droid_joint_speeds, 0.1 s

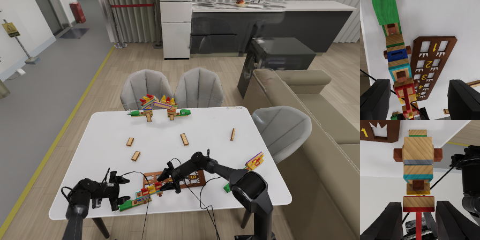R joints 35 113 -73 72 58 64, 250 95 133, -23 82 -52, -96 -27 1, 30. L joints 21 66 -40 -36 63 -63, 222 250 154, 32 -42 -85, 95 20 26, 56. Camera -68 23 907, 69 -3 -72, -5 -100 0

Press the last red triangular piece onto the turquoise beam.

[0.00, 0.00, 0.00, 0.00, 0.00, 0.00, 1.00, 0.18, 0.26, 0.16, -0.29, 0.00, 0.20, 0.30]
